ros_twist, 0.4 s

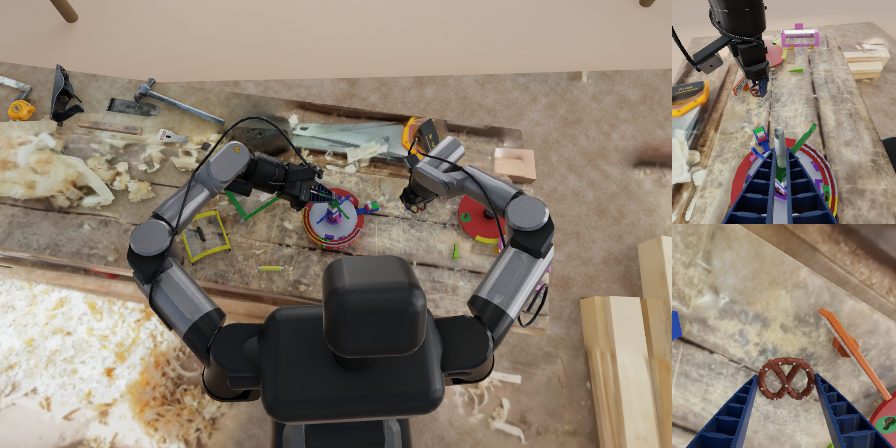R 423 -241 49, 0 0 -100, 32 -95 0, 53. L 400 21 201, -15 -85 -50, -99 17 0, 8. Camera -14 33 1271, 30 -2 -95, -5 -100 1

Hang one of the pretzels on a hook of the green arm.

right_twist: {linear: {x: 0.000, y: 0.000, z: 0.000}, angular: {x: 0.00, y: 0.00, z: 0.00}}
right_gripper: {position: 0.012}
left_twist: {linear: {x: 0.000, y: 0.000, z: 0.000}, angular: {x: 0.00, y: 0.00, z: 0.00}}
left_gripper: {position: 0.024}
